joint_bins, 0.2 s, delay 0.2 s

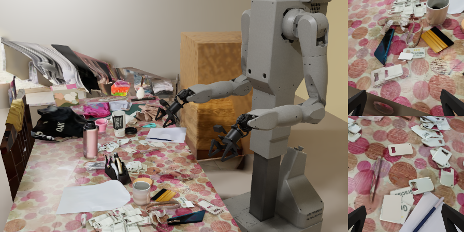R joints 7 -9 1 97 -1 -41 0, 584 -283 138, 76 -6 -65, 4 -99 14, 89. L joints -5 9 0 -98 -1 39 -1, 606 304 178, 81 12 -58, 1 -98 -19, 89. Torso joints -135. Base. Camera 1466 1462 889, -46 -82 -34, -87 49 0

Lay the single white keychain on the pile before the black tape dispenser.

128 128 128 128 128 128 128 252 128 128 128 128 128 128 128 253 128 136 128 130
